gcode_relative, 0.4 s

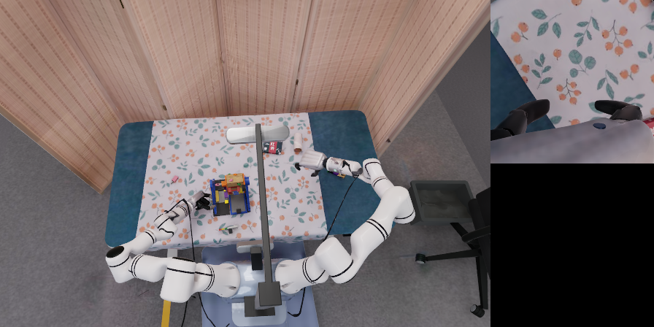R 440 -259 183, -15 12 -98, 53 85 2, 52, tips -10 90 130, -21 132 150, -26 82 95, -39 82 75, -56 86 66. L 356 169 64, -8 -97 -23, 87 5 -49, 12, tips 13 96 110, 38 116 137, 39 81 90, 54 82 79, 65 87 60. Camera -110 31 1359, 46 -1 -89, -7 -100 -2

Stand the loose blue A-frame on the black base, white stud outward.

T1 G91 G1 X0.0 Y0.0 Z0.0 A0.0 B0.0 C0.0 S49.8
T2 G91 G1 X-0.5 Y-1.9 Z-1.6 A-0.4 B0.1 C0.1 S0.0
